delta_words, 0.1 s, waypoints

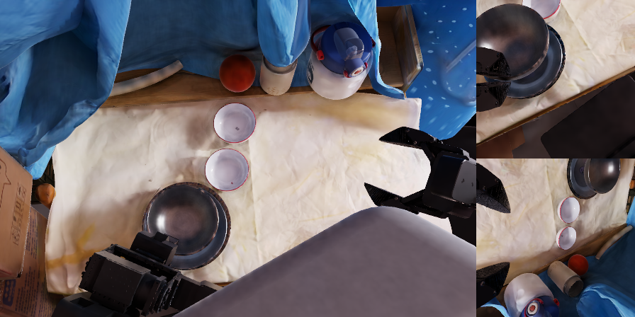R 221 707 219, -56 69 45, 31 -33 89, 70. L -119 798 86, 7 97 23, -39 24 -89, 4. Camera 889, 0 95 30, 100 0 0

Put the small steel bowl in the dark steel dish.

R left 11 down 6 away 1 tipaway 1 ccw 5 tipright 2 close 1 L right 1 down 18 near 2 tipnear 3 cw 1 tipright 2 close 4
